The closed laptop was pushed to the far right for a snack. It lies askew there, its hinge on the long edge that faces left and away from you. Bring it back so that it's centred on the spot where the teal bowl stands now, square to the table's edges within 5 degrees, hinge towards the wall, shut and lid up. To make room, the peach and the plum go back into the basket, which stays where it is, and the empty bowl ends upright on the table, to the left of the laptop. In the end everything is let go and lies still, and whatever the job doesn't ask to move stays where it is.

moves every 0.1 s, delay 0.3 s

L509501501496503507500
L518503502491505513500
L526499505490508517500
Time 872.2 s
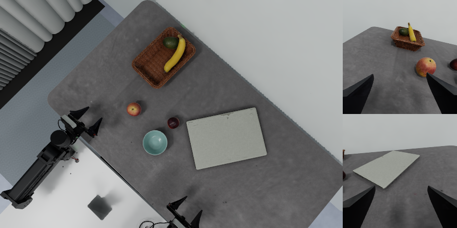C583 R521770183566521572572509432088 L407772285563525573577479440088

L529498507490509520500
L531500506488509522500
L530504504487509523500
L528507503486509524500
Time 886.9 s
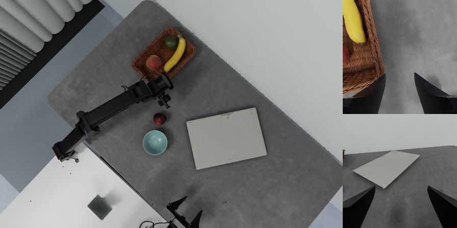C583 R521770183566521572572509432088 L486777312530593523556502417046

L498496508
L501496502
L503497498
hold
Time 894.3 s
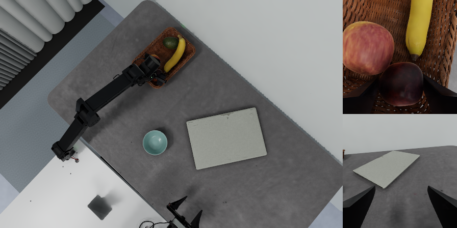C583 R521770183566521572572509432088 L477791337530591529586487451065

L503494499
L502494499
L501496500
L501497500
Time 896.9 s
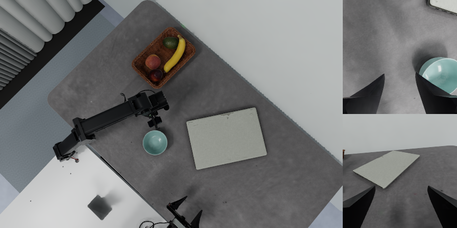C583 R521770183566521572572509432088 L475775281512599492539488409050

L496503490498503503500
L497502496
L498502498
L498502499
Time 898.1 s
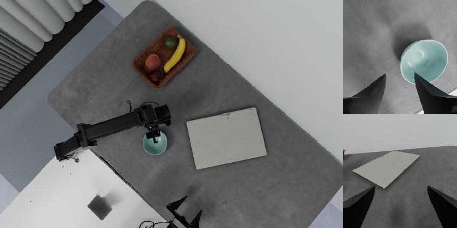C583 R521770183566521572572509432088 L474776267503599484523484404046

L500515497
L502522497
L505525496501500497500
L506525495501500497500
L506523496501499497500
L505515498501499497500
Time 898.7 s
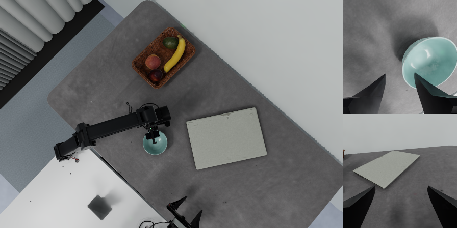C583 R521770183566521572572509432088 L472784265500599483523484404046

L505509499501499497500
L505502500501499497460
L504498500501499498460
L503496500500499498470
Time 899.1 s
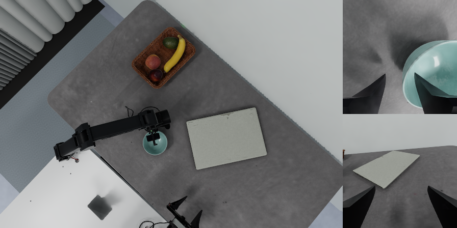C583 R521770183566521572572509432088 L472793264500599483523484404046

L502496501501499499489
L502499503502499499494
L501500503502499500494
L501500503502500500494
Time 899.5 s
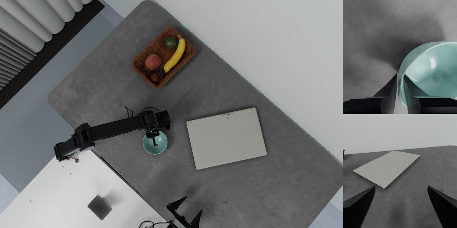C583 R521770183566521572572509432088 L473793263502598482523482404007

L501500503
L501500503
L500500502
hold
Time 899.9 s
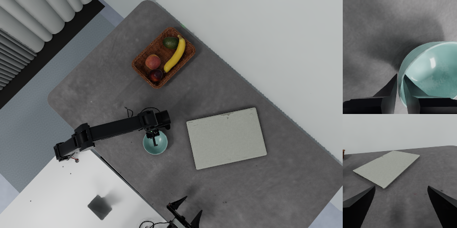C583 R521770183566521572572509432088 L473793263502598482523482404007

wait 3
L499492501500497500495
L499483502500495500495
L488475507500490500495
L477469511498486499495
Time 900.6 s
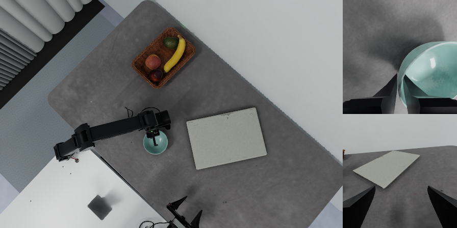C583 R521770183566521572572509432088 L473793263502599483523483404007

L461476522496483499495
L451488531496482499495
L447495534496482498495
L449495534497483496495
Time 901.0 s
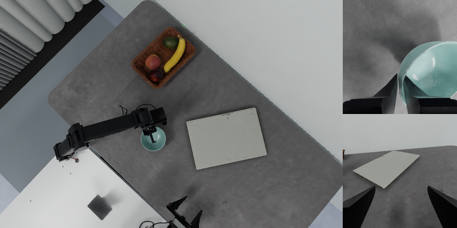C583 R521770183566521572572509432088 L467785269504599488535487407006

L451494533497483496495
L451495533497484496495
L451495533497484496495
L451494533497484495495
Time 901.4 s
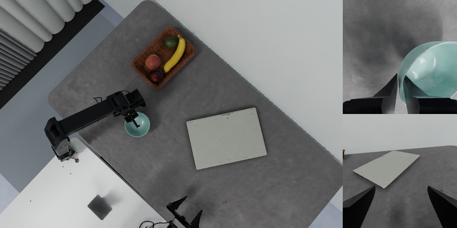C583 R521770183566521572572509432088 L445784284505599489558488419006

L453495531497485495495
L456495529497486495495
L467500522498489495495
L476505515498491495495
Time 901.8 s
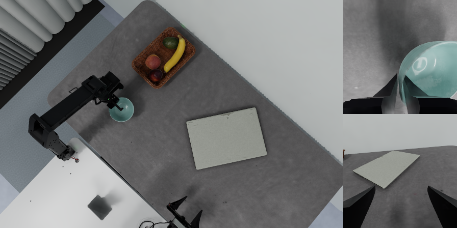C583 R521770183566521572572509432088 L423784300508599491575488435006

L489514507498496495495
L498520503498499495495
L504518499498501495495
L508511498498501495495
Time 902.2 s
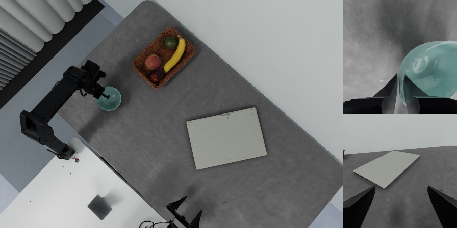C583 R521770183566521572572509432088 L408785309510599492585488448006

L508503497498501495495
L506502497499501496495
L505501496499501497525
L504501497499501497525
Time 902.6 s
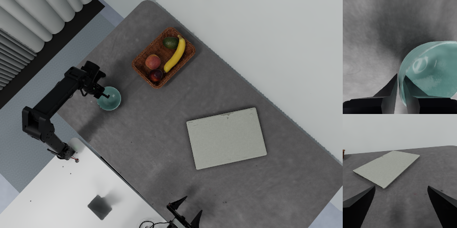C583 R521770183566521572572509432088 L407792310511599492585486449006

L504499497498500497517
L505498496498501497500
L505498496498501497500
L503498497
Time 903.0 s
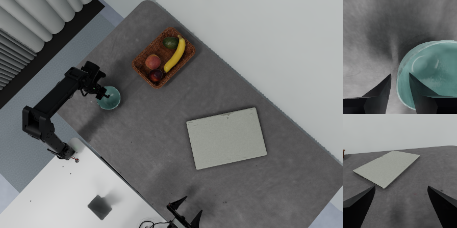C583 R521770183566521572572509432088 L407793311512599492585486449028

L502498498
hold
hold
hold
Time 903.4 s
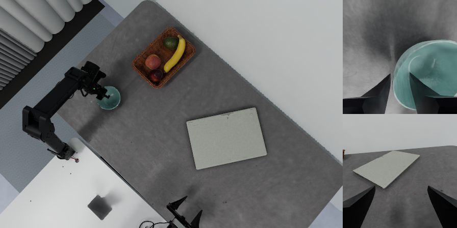C583 R521770183566521572572509432088 L408792310514599491584483449029

hold
R507501504 L500491500
R513502508500500501500 L500482500
R524500515501501502492 L500468500
R531498520502501501492 L500459498
R542494527503501500487 L518459493502504498500
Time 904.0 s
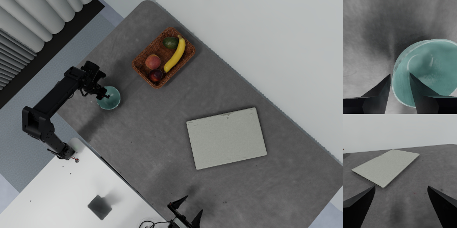C583 R523771183565524572572510431088 L408790310514599491584483449029

R549491532504501499491 L537464487504508495500
R553494533504501500487 L555482483505512492495
R553498532502501502491 L561497484506512491495
R552502532501501504487 L564505487508512490494
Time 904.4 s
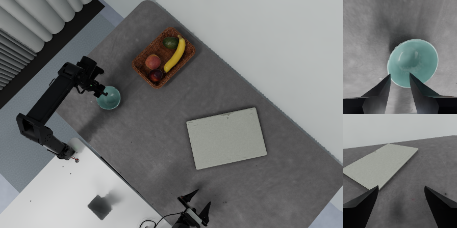C583 R533775190565531569570512429077 L410777311516599493583483447029

R551507531500502505490 L566508489508512489500
R550510530500502506486 L566508489508513489495
R550512530499502507491 L567507489509513489500
R550514529498502508487 L568505490509513489495
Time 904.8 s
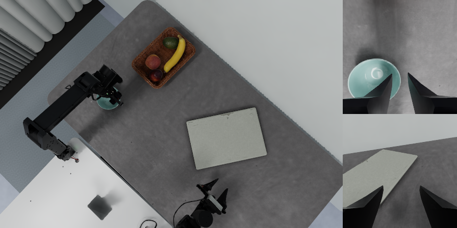C583 R556775205565532569568515428059 L436773303527596498568479429023

R550515529498502508491 L568505490509512488500
R550516528498502508487 L568506490509512488494
R549517528498502508491 L568505490509513489500
R549518528497502509487 L568505490509514489495
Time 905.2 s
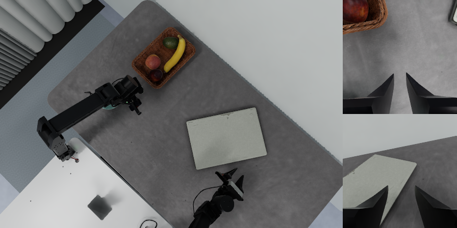C583 R574777216565536567566518427044 L458776298537593500552480417018

R549519528497502509490 L567505489510514489500
R549520528499502508486 L567505489510514489500
R548521528500502506491 L568505488510514488500
R546521526500502505490 L564511489509514489500
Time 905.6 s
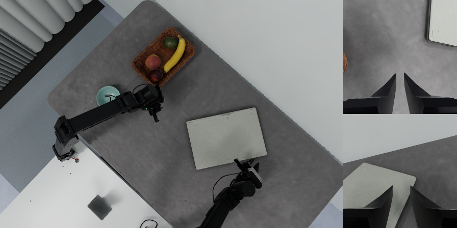C583 R598780230564542565562521425025 L487778292551586502531483406010

R544520525500502505494 L560516489509514489500
R536519519500502504495 L548521492507512491500
R529520514500502503500 L539522494506509492500
R520519509501502502495 L526517497504506494491
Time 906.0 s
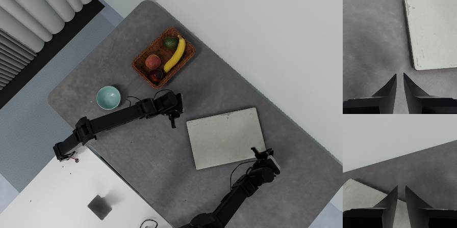C583 R617783243564543564560524424010 L512781287563578500510492401009

R513518505501501501500 L518512499503504496491
R506515501 L510506501502502497500
R502513498 L505504501
R501511498 L503503501
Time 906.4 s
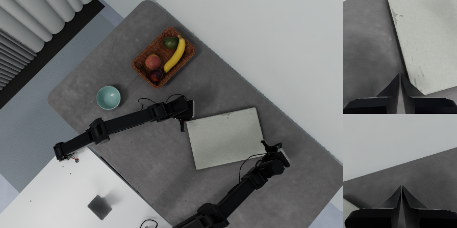C583 R628785250565541564559526424000 L524789283568573497498497400000

R501511498 L502503502
R501510498 L502503502
R501511498 L502503502
R501509498 L502503501
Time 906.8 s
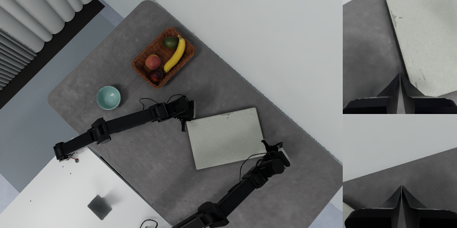C583 R629786250565541564559526424000 L526789283569572497497499400000

R501506499 L501503501
R500502499 L500502501
hold
hold
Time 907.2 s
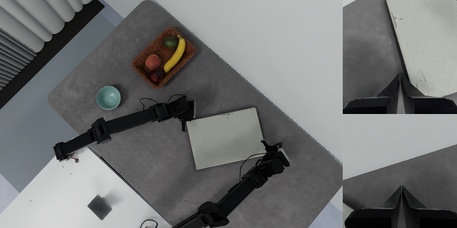C583 R629788249565542564559526423000 L526789284570571497497499400000

R501496501
R501496501
hold
R499503500
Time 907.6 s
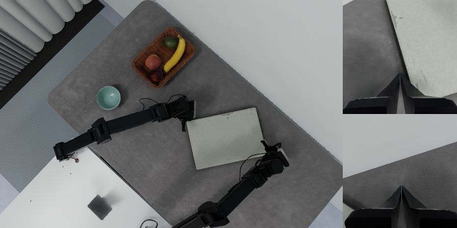C583 R629789249565543563558526423000 L526790284570572497497499400000

R499503500
hold
hold
hold
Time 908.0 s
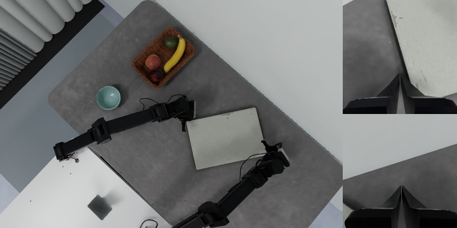C583 R629789249565542564558526423000 L526790284570572497497499400000

R500507500500500501500 L500507500
R500515500499500502500 L500515500
R500522500 L500522500
R499527500 L500524500
R499526500499500501500 L500522500
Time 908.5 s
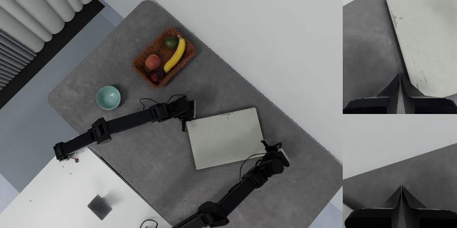C583 R629789249565542564558527423000 L526791284570571497497499400000

R500524500 L500521500
R500519500 L501517501
R499518501 L499517501
R497518500498500503500 L495517499499500503500
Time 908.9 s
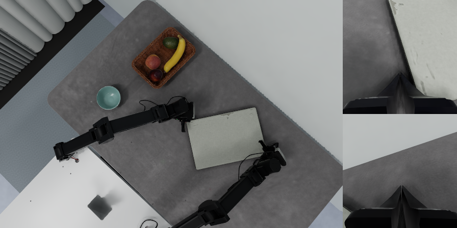C583 R629798249564544563558527423000 L526799283570572497497499400000

R496518499498500504500 L493517499499499504500
R495518499497499504500 L492517499499499505500
R495518499497499504500 L492517500500499506500
R494518499497499504500 L491517500500498506500
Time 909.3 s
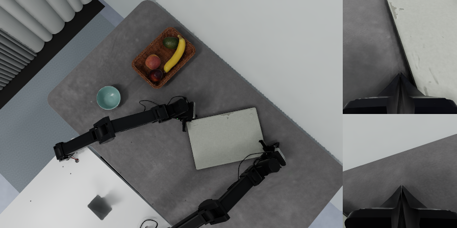C583 R630798250566541564558527423000 L528799284574568497496500400000

R494518499497499504500 L491517500500498506500
R495517499497499504500 L492515501500498506500
R494517499497499504500 L492515501500498506500
R495515499498500503500 L492515501500498506500
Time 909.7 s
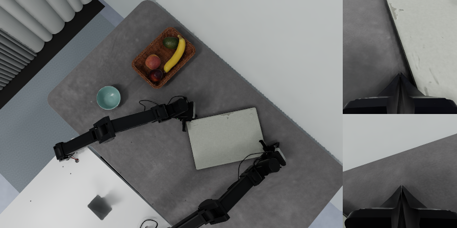C583 R630798250566541564558527423000 L529799284574567496495499400000

R495514499498500503500 L492515501499499505500
R495515499497500504500 L492514501499499505500
R495515499497500504500 L492514500499499505500
R495515499497500504500 L493515499499499505500
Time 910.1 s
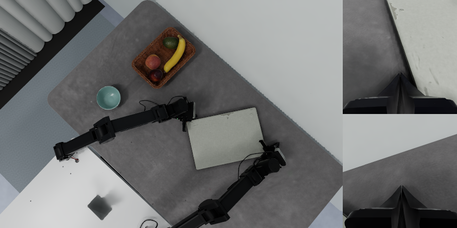C583 R630798250566540564558527423000 L529799284574567497496500400000

R483516498493498511500 L494502492499500505500
R471518497488497518500 L495489486499500505500
R464530497486496522500 L494492486498500505500
R463539499487495521500 L497494487498502503500
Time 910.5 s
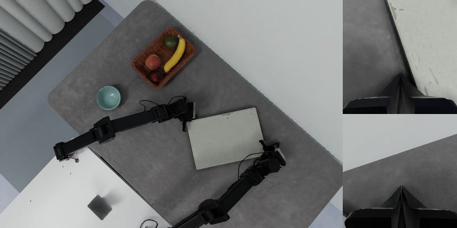C583 R630799249565542563558527423000 L529799284574568497496500400000

R460542499490494520500 L500493490498502500500
R455547497490493522500 L499493489498503500500
R454542494491493523500 L498492490498503500500
R452540490491493524500 L497492489498503500500
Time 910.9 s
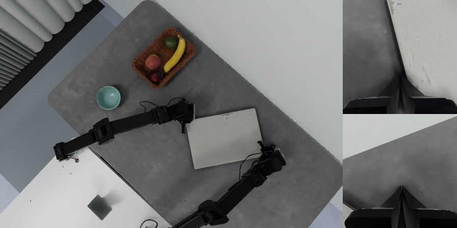C583 R625800247558557558554526420000 L526799282569572498497499400000

R449537486491493526500 L496491489497504500500
R447535482490494527500 L495490490497504500500
R446528479490494527500 L494490489497505500500
R446521478491494526500 L494489489497505500500
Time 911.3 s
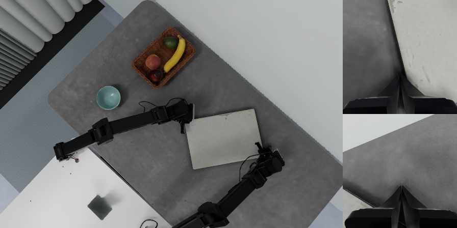C583 R619800245550564558554528421000 L524799282567574497497499400000

R449515478492494525500 L493489490497505500500
R453508479493494523500 L493489490497505500500
R453506479494494521500 L492490491498506501500
R453504478495493519500 L490490492498506502500
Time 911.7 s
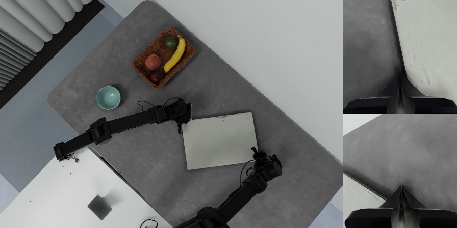C583 R610800239537574556552533421000 L521799281565576495496497400000

R453502479495493517500 L489490492497506502500
R453499480496493516500 L488490493497506502500
R453498481497493514500 L488490494497506502500
R453497483498494512500 L487490495498506502500
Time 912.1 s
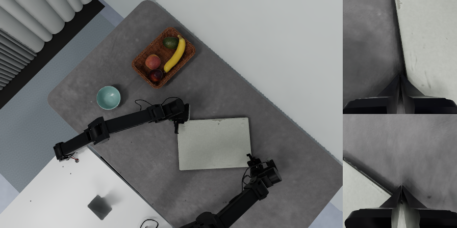C583 R598799230518583553548539422000 L516799280560580492492495400000

R454496485498494510500 L488490495498505502500
R456495487499495508500 L488490495498505502500
R457494488500495507500 L488490496498505502500
R458493489500495506500 L488490496499506503500
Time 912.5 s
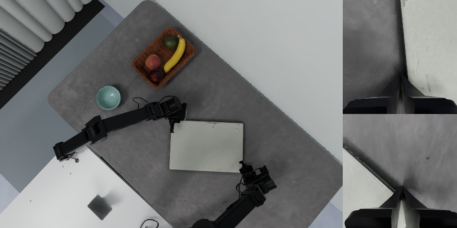C583 R585799221505587549547541422000 L510799281554583488489493401000

R458494491501496504500 L488491497499506503500
R458493492501496503500 L488491498500506503500
R458493494501496502500 L488491499500505502500
R459492495501497502500 L487491499500505503500
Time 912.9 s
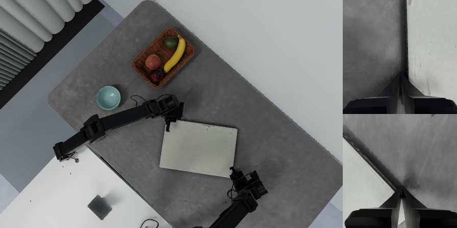C583 R573798215499588547546542422000 L505799281549586486486492401000

R459492496502497501500 L488491500501505503500
R460492496502497501500 L488491500502505503500
R460492497502497501500 L488491501503505503500
R460492498503497500500 L488491502503505504500
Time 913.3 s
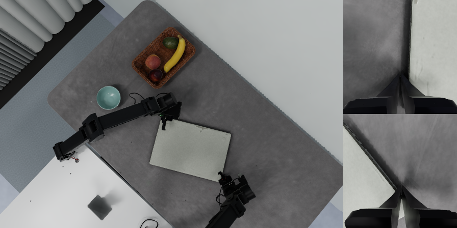C583 R560798209497589545548541422000 L499800282542589485482492402000

R459492499503498500500 L488492503504505504500
R460492500503498501500 L488492503504505503500
R460492501503498501500 L489492504504505503500
R461491502504498500500 L488491504504505504500
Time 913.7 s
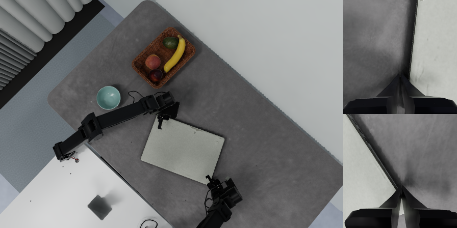C583 R545798205498590543550538422000 L493800285533593487477495403000

R460491504504498500500 L489491505505505504500
R461491505505498501500 L489492505505504503500
R461491506505498501500 L489492506506504503500
R461491508505498501500 L489492506506504503500
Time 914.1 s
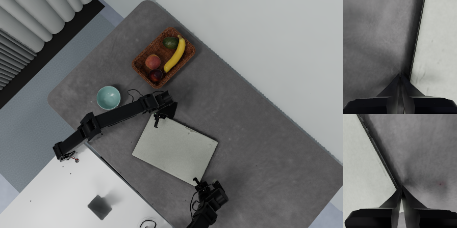C583 R531798202499591542551537422000 L487800287526596491472499404000

R461491509505498502500 L489492506506504503500
R461490510506499502500 L489492506506504504500
R462490511506499501500 L490492507505504503500
R462490513506499501500 L490493507504503502500
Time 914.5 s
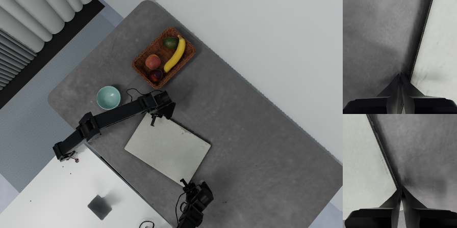C583 R517798200499591541553535423000 L483800291519598499468505405000

R466489515506499501500 L491493506504502501500
R469489516507499501500 L493493506503501501500
R475488516507499501500 L495493505502501500500
R480488516507500501500 L496493504502501499500
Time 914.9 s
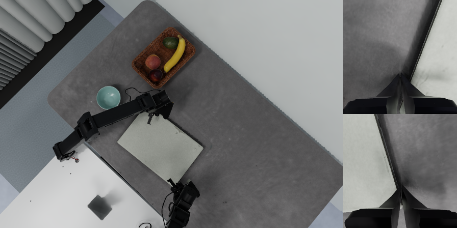C583 R504798200499592540554534423000 L479800294514599505465510407000

R486488515507500501500 L498493502
R490488514508500502500 L500493500
R494488514508499502500 L502493499
R495488514508498502500 L502493498
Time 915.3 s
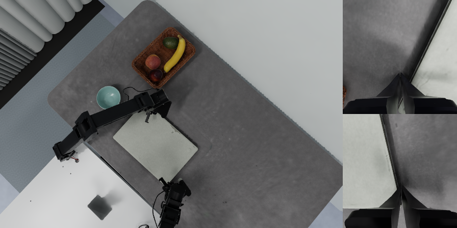C583 R495798201499592538554533423000 L475800297511599509464513408000

R503490507506500500500 L507492503500500498500
R511493501504501498500 L511491509501500497500
R510493502504501497500 L510493508501500497500
R509492505504501496500 L505496503
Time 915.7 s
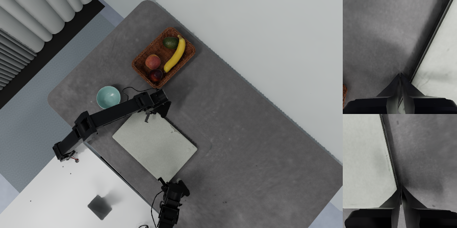C583 R494798201499592539553533422000 L475799297511599510464513408000

R507490508505500497500 L504496501
R506490508505500497500 L504496501
R506490508505500497500 L504496501
R505490508505500497500 L504496501
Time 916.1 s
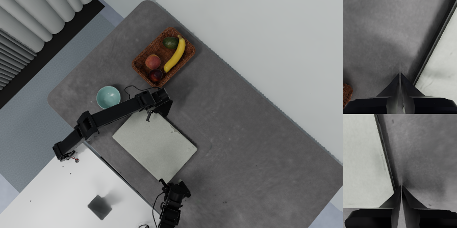C583 R494799200498592538552533422000 L477798298511599510463514408000

R504493507504500497500 L504496501
R504496504502501498500 L503497500
R502497503 L502498500
R501498501
